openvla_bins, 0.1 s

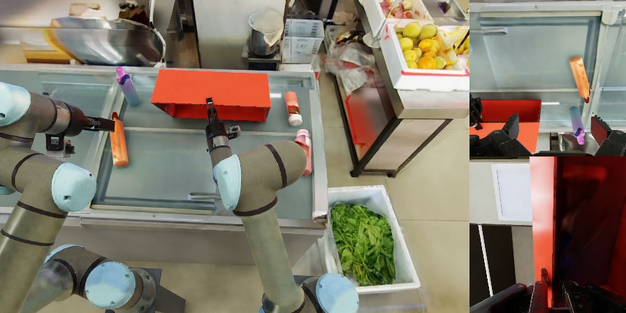R -97 -208 1075, -21 -88 43, 1 44 90, 15. L -384 -82 779, 5 2 100, -100 -5 5, 87. Camera 1056, 0 -53 -85

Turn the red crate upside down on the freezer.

128 133 127 127 128 128 0 128 128 128 128 128 128 255
